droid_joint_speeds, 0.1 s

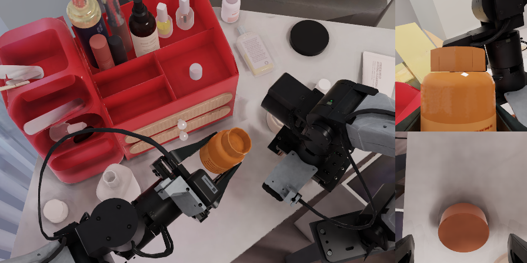R joints 35 71 38 -57 0 -93, 140 -215 36, -1 -1 -100, 79 61 -2, 80. L joints -73 77 22 58 -11 17, 144 -54 211, 47 -88 3, -84 -45 -29, 51. Camera -39 24 829, 34 -8 -94, -23 -97 0

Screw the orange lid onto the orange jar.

[0.01, 0.04, -0.09, 0.13, 0.00, 0.01, 0.18, 0.00, 0.00, 0.00, 0.00, 0.00, 0.00, 0.90]
